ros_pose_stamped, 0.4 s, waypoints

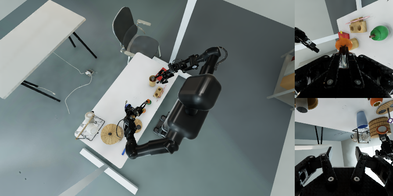R 333 -205 277, 58 65 -49, -69 71 13, 57. L 310 15 217, -6 -89 -45, 21 43 -88, 10. Camera 147 261 1297, 16 -25 -95, -85 -53 0
right_pose: {position: {x: 0.3332, y: -0.2045, z: 0.2773}, orientation: {x: -0.294, y: 0.810, z: 0.241, w: 0.446}}
right_gripper: {position: 0.0573}
left_pose: {position: {x: 0.3099, y: 0.0152, z: 0.2169}, orientation: {x: 0.106, y: 0.845, z: -0.523, w: 0.032}}
left_gripper: {position: 0.0100}

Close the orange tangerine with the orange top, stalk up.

right_pose: {position: {x: 0.3370, y: -0.2166, z: 0.2802}, orientation: {x: -0.285, y: 0.821, z: 0.214, w: 0.447}}
right_gripper: {position: 0.0576}
left_pose: {position: {x: 0.3126, y: 0.0268, z: 0.1918}, orientation: {x: 0.218, y: 0.877, z: -0.420, w: 0.078}}
left_gripper: {position: 0.0061}
